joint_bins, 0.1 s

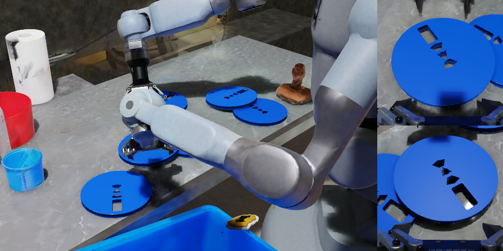R joints 3 59 -42 38 14 15 -83, 540 -207 39, -21 51 -83, 96 26 -9, 95. L joints 26 -64 15 -82 -1 41 56, 489 -27 39, 9 -60 -79, -96 -25 8, 95. Camera 251 1018 742, 11 -86 -50, -99 -13 0

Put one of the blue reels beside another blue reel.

127 129 128 128 128 128 130 172 129 128 128 130 128 125 126 173
